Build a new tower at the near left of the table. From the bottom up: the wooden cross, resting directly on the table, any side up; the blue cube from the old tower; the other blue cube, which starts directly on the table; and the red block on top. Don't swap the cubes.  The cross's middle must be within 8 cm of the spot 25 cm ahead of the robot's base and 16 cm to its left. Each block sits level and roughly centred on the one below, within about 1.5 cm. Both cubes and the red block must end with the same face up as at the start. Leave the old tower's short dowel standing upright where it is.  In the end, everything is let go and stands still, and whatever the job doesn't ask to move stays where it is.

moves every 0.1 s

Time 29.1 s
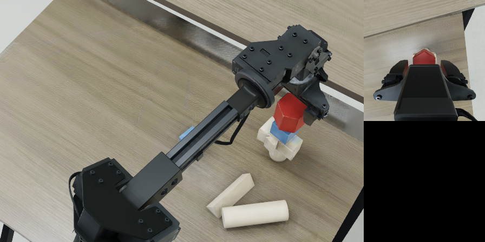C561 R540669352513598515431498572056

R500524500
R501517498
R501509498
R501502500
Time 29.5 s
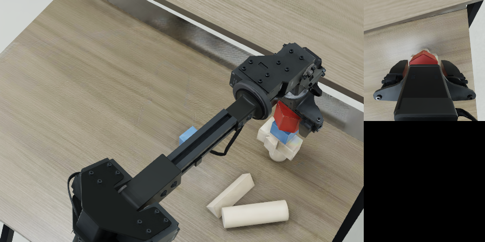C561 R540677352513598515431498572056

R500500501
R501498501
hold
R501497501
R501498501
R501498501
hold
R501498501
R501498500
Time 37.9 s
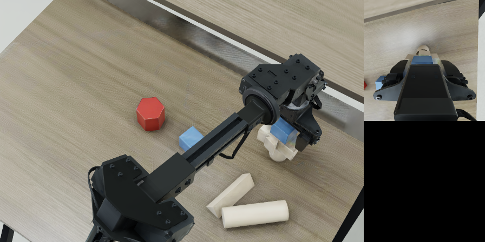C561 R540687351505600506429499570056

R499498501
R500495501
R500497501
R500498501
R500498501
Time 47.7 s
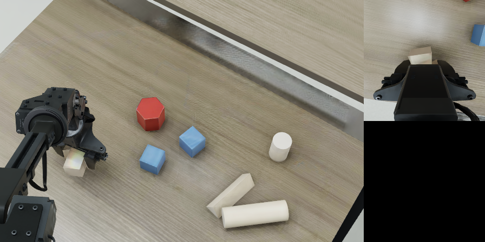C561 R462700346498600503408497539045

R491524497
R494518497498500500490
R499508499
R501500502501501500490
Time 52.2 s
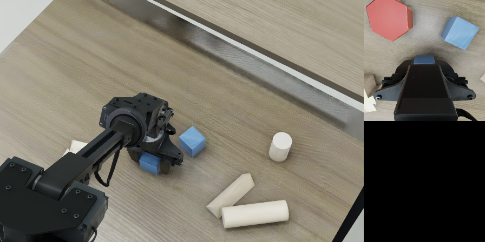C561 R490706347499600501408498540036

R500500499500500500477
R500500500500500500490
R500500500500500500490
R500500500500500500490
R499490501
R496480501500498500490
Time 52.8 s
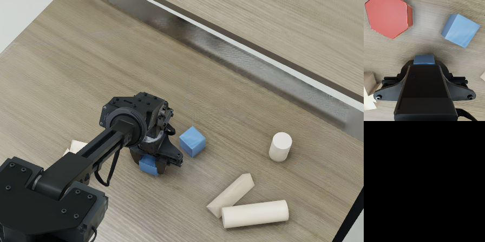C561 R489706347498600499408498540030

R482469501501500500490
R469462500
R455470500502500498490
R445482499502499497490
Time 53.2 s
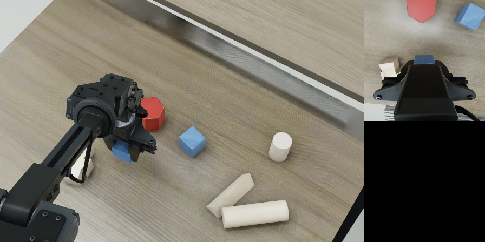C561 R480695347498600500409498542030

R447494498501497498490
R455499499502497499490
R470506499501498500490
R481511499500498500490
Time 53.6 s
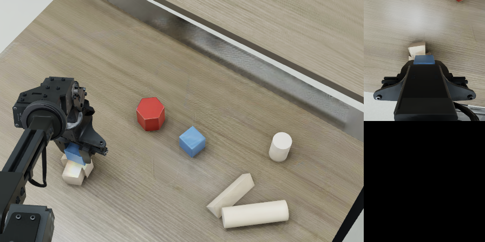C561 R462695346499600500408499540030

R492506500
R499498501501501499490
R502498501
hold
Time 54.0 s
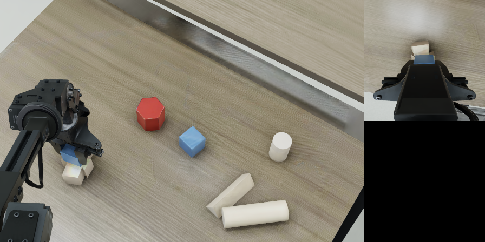C561 R461696346499600500408499540030

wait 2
R500503501
R500507500501500500490
R499509499
R498511497499500500490
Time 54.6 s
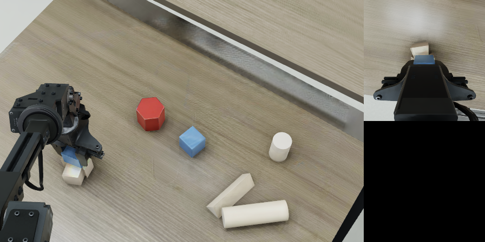C561 R461698345499600501408499540030

R499506499
R500500502501500500490
R500499502
hold
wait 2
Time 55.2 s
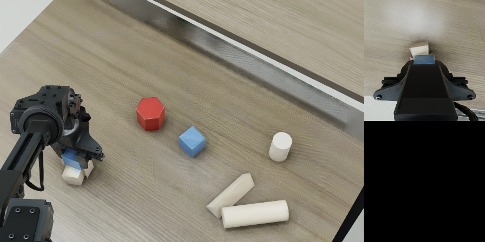C561 R461698345499600501408499540030

R500500501500500500527
R499500501500500500527
R500491499500500500519
R500482498
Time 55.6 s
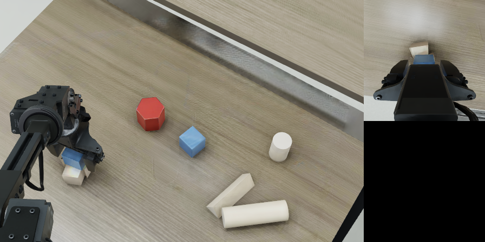C561 R461698345499600500408499540055

R511477500499502500500
R521471504500505500500
R539480507500510500500
R557490510500515500500
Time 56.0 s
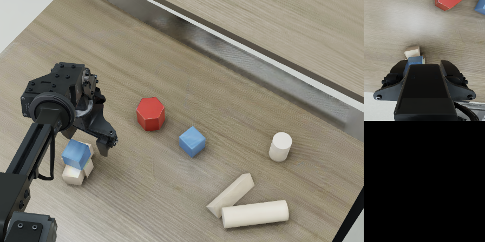C561 R467689347499600501411499545056

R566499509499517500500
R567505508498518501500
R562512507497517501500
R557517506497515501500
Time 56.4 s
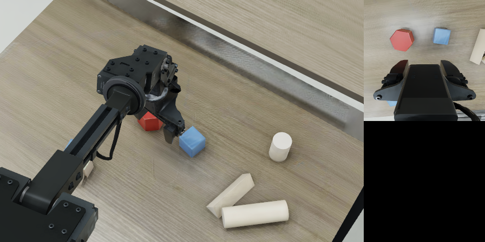C561 R495688354501600503425499566056

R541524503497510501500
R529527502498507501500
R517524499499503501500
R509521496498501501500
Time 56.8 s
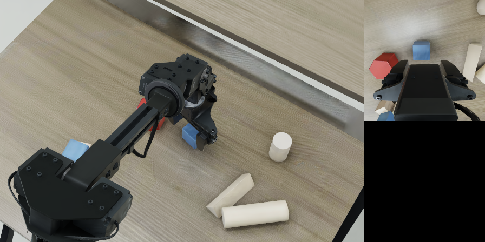C561 R506697355501600502431499573056

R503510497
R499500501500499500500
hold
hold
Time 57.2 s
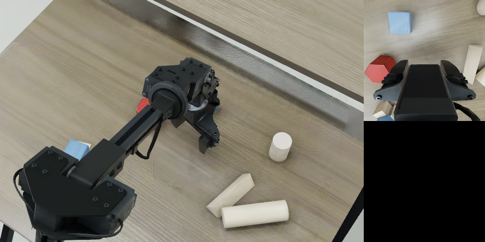C561 R506698355500600501432499573056

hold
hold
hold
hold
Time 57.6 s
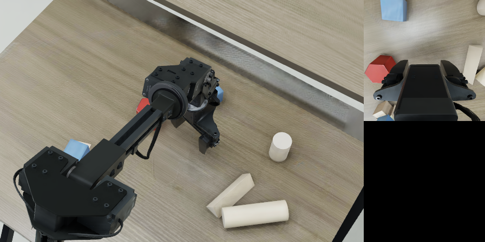C561 R506698355500600501431499573056

R501496508502501498500
R503492516504502496500
R509493532505503495500
R513497544504504496500
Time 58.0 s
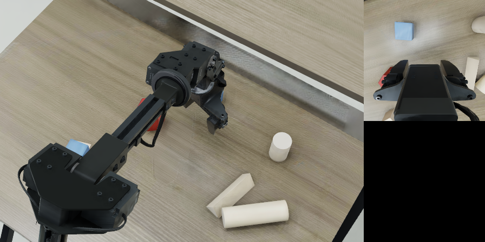C561 R510694362506600508433498574056

R511506541502504497500
R510513534501503497500
R503515522499502500500
R497517512497501501500
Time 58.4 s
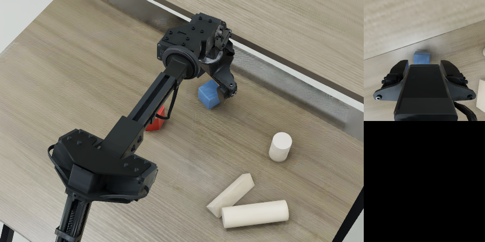C561 R514696377511599511435498576056

R498511504
R500504499499501501500
R501501498
R501499498
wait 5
R500505500
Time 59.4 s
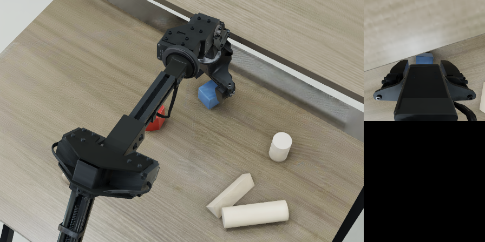C561 R514698378510599510435499576056

R500510501500502500500
R500516500501503499500
R499523499500503500500
R497522499
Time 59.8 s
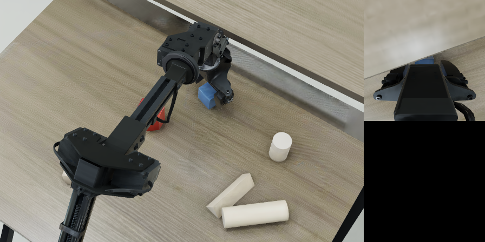C561 R514703377510599511439498579056

R496519500
R499508500
R503499499
R502498500
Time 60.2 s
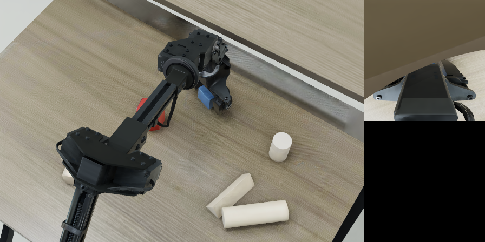C561 R514706377510599510439498579056

hold
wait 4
R501500500500500499463
R501499500500501500463
R500500500500500500476
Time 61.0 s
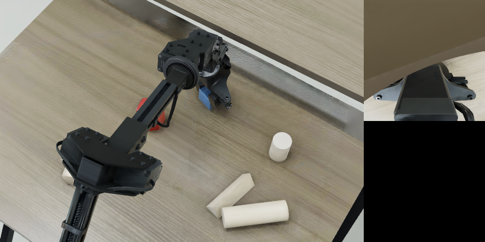C561 R514706377511599510439499579030

R500500500500500500490
R499501500500500500489
R499500500500500500489
R499491500
R499482500
R491468495500497500490
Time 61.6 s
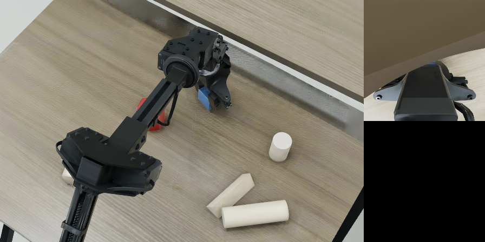C561 R514705376510599508439500579030

R483456490500494500490
R468455482502489499490
R454464477503485499490
R447472474503484499490
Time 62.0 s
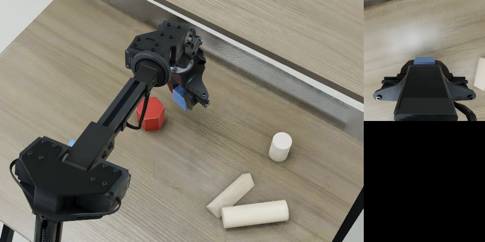C561 R501691367509599508429501571030

R445477473503484499490
R443484472503483499490
R442488471503482500490
R445491473503484500490
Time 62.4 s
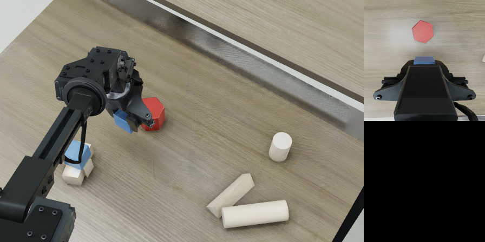C561 R482687356508599510417501556030

R449495476503486500490
R458498481503489501490
R466500484502491501490
R476501490502494501490
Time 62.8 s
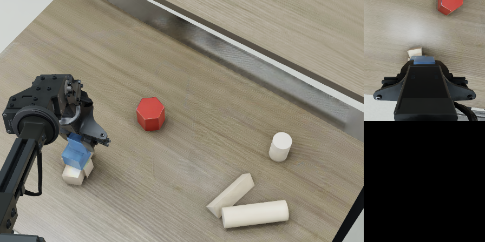C561 R464687346505599512409500541030

R483503495502496500490
R492502499
R498501500
hold
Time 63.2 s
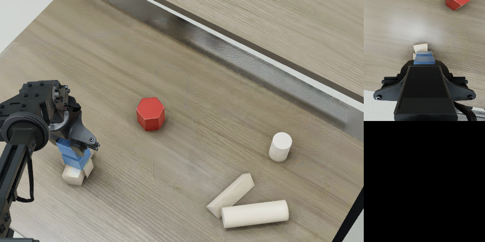C561 R461688345505599513408500539030

hold
hold
hold
hold
hold
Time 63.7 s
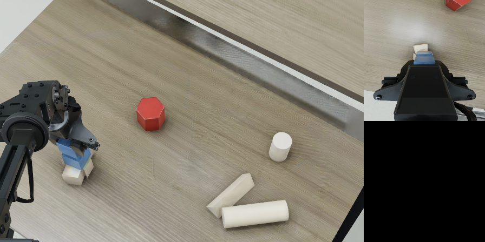C561 R461688345505599513408499539030

hold
R500504500
R500509500
R500511499498500500490
R500512498
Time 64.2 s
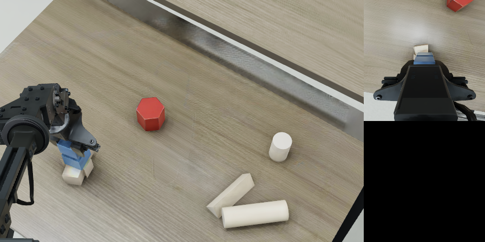C561 R461690346505599515408499538030

R500507499
R500501500
hold
hold
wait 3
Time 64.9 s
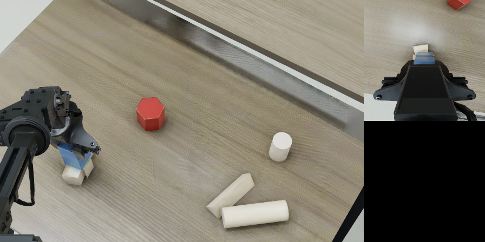C561 R461691345505599514408499538030

R500501499500500500527
R500500500500500500527
R501492500499500501519
R501484500497501502500
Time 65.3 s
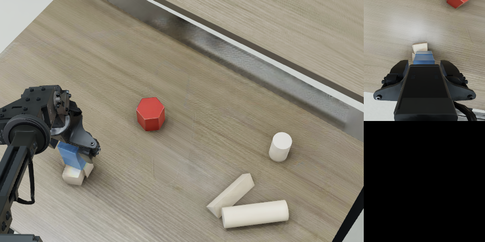C561 R461690345505599511408500539055

R505477504497501503500
R508473508497500503500
R524480519497500502500
R538490529497500502500
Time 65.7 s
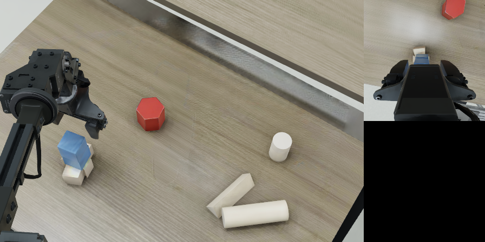C561 R464680349503600509407499536056

R547505532495502502500
R550515533495503503500
R541525528495502503500
R535533521495502502500
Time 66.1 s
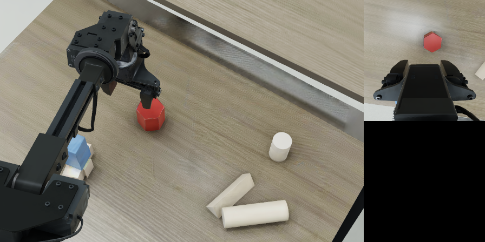C561 R483684364501600504407499538056

R521535513496501502500
R511533507
R506525503
R505518500
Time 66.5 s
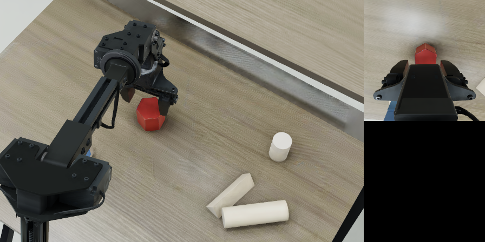C561 R488694367500600500408500539056

R502507500
R498500502
R498498502
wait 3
R499505500
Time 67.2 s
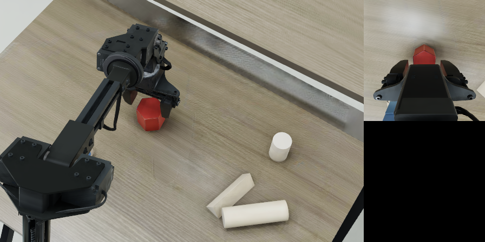C561 R488696367500600500408500539056

R499510500
R501516501
R500523500
R500522498
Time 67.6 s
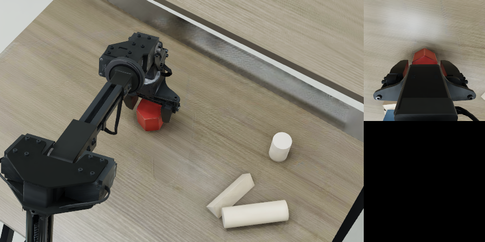C561 R488701367500600501408499539056

R500519497
R500508499
R499500502
R500497503
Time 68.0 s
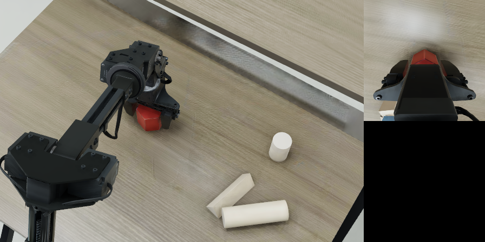C561 R488704367499600501408499539056

hold
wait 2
R499500500501499500473
R500500500500500500473
R500499501500500500484
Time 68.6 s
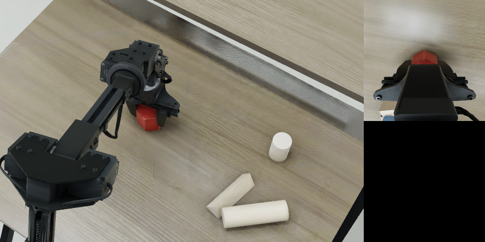C561 R488704367499600501408499539040

R500499501501500500489
R500500500500500500489
R500500500500500500489
R500492499
R500484499
R496468499
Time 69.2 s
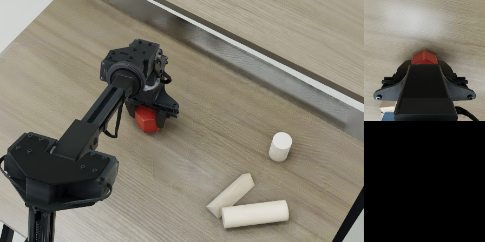C561 R488704366498600498408499539040

R494453500501498499490
R485445494
R479444486503501499490
R467455477
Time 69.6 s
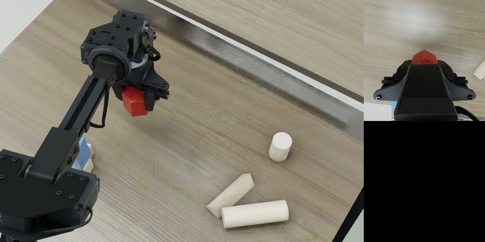C561 R483683361498600499408499539040

R458466470502498499490
R457479470502497500490
R460488473503497500490
R468496478503497499490
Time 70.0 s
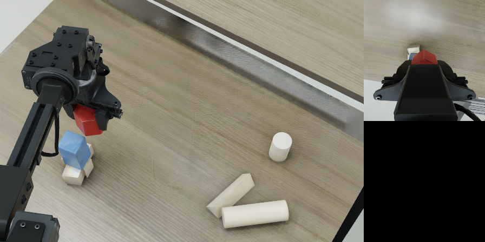C561 R468677349498600498407499537040

R473499483503498499490
R481502489503499500490
R487503494503499500490
R495501498
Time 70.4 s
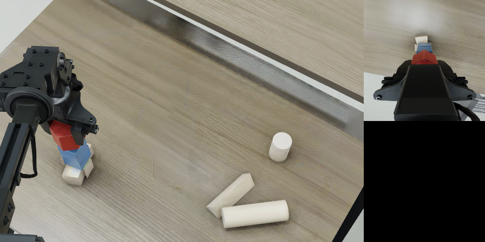C561 R461678345498600499407499535040

R500500501
R501499502
R501499502
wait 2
R500504501
R500509501
